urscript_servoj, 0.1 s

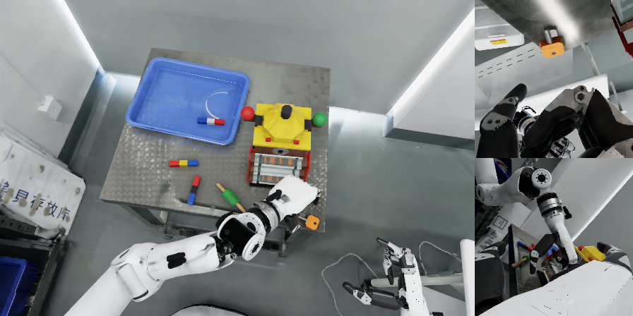R joints 9 -15 -28 -100 -24 -39 40, 324 -275 176, 24 96 15, 72 -28 64, 105, tips -4 64 214, -2 190 204, -15 117 145, -33 120 143, -51 125 142. L joints -51 -8 -50 -98 -63 44 -62, 426 -170 83, -22 -72 -66, 89 -43 17, 56, tips 86 87 178, 89 171 184, 74 120 126, 90 120 117, 107 125 111. Camera 220 -48 799, 40 9 -91, 21 -98 0
servoj([0.1548, -0.2618, -0.4896, -1.7466, -0.4267, -0.6879, 0.6956]) # right
rq_move(0) # right
set_thumb([-0.004, 0.064, 0.214]) # right
set_index([-0.002, 0.190, 0.204]) # right
set_middle([-0.015, 0.117, 0.145]) # right
set_ring([-0.033, 0.120, 0.143]) # right
set_little([-0.051, 0.125, 0.142]) # right
servoj([-0.8869, -0.1385, -0.8809, -1.7183, -1.0910, 0.7723, -1.0753]) # left
rq_move(118) # left
set_thumb([0.086, 0.087, 0.178]) # left
set_index([0.089, 0.171, 0.184]) # left
set_middle([0.074, 0.120, 0.126]) # left
set_ring([0.090, 0.120, 0.117]) # left
set_little([0.107, 0.125, 0.111]) # left

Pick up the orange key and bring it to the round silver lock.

servoj([-0.9181, -0.2081, -0.9274, -1.5785, -1.0847, 0.7365, -1.0522]) # left
rq_move(125) # left
